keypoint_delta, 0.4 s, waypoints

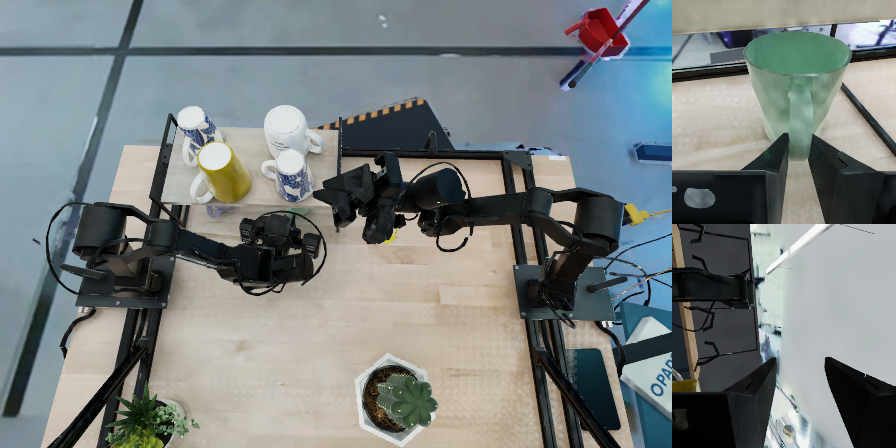R -23 539 268, -88 -45 -13, 46 -89 2, 35. L -118 837 337, 21 43 88, 97 1 -24, 13. Camera 899, -1 93 36, 100 1 0

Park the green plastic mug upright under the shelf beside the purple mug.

R500500500498504500502496500 L500501500524501495475500506
